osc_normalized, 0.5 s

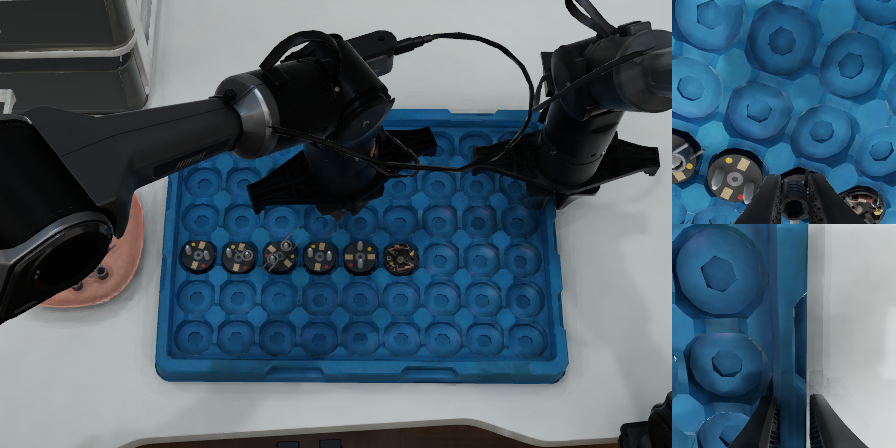R 271 -249 30, 1 0 -100, -9 -100 0, 12. L 257 -50 70, 1 -1 -100, 26 -97 1, 10. Camera -160 -11 970, 40 -3 -91, -8 -100 0

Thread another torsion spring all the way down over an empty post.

[0.000, 0.000, 0.000, 0.000, 0.000, 0.000, 1.00, -0.058, -0.062, -0.033, 0.005, -0.004, 0.020, 0.91]
